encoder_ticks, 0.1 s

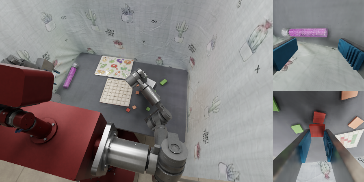R joints 148 -95 35 64 24 -97 68, 504 -225 55, 33 -12 -94, 33 94 0, 23. L joints 38 107 49 116 42 -125 -34, 374 395 150, 33 1 -94, -94 -3 -33, 74. Camera -36 -268 910, 49 11 -86, 22 -97 0
3728,971,2448,2779,2321,943,2824,23,2482,3271,2610,3369,2525,629,1662,74

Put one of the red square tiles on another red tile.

3728,966,2449,2769,2314,940,2847,12,2486,3273,2611,3372,2525,630,1661,74
